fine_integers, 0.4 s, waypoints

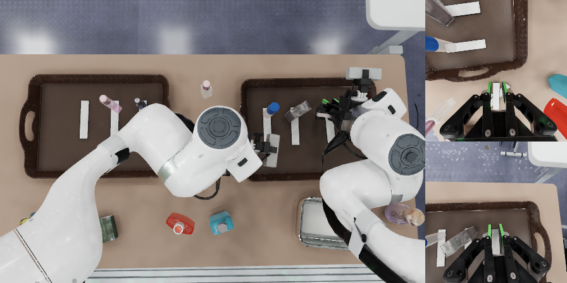R 649 -326 52, 50 1 -86, 1 -100 -1, 22. L 523 -52 46, -1 -14 -99, -99 11 0, 31. Camera 465 13 854, 10 -3 -99, 0 -100 3
64939,-32553,5172,-30215,-55,-8132,2247,52306,-5199,4585,20259,-22569,1472,3105

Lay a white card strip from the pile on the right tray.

65017,-32512,3992,-30188,-57,-8148,10,52319,-5184,4588,20256,-22566,1478,3094
